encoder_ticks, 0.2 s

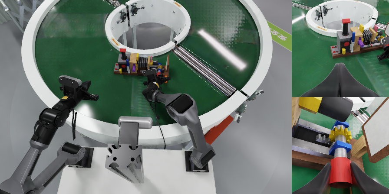R joints 42 126 -72 86 -49 -79, 474 -101 47, 86 -26 -44, -3 -89 46, 24. L joints -16 42 -42 0 28 0, 254 223 279, 89 -26 -39, -28 -96 0, 0. Camera -145 -39 921, 47 1 -88, 4 -100 1
2531,3479,1226,3032,1496,1145,24,1866,2523,1572,2045,2369,2051,0

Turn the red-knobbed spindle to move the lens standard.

2547,3502,1199,3059,1446,1065,0,1866,2523,1572,2045,2369,2051,0
